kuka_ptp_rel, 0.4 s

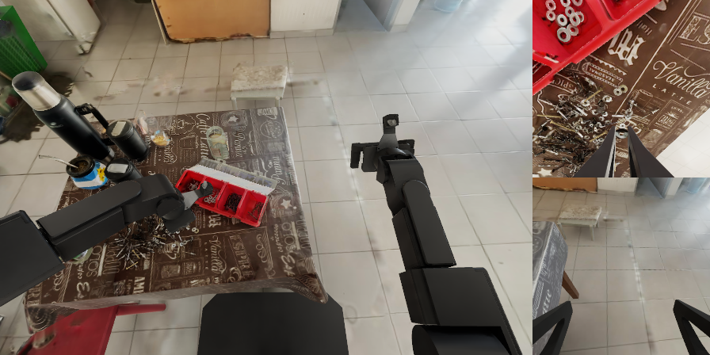R joints -7 8 1 -85 -1 -1 35, 612 -267 188, 83 -8 -55, -2 -99 13, 99. L joints 24 -42 -60 84 41 -15 -67, 435 248 87, -3 -1 -100, -81 -59 3, 12. Torso joints 0. Base. Camera 219 25 704, 50 0 -87, 0 -100 0

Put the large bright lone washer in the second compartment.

L: PTP_REL {A1 15.49, A2 8.57, A3 -9.20, A4 -15.23, A5 -9.13, A6 -28.05, A7 9.28}
L: GRIP(0.0)
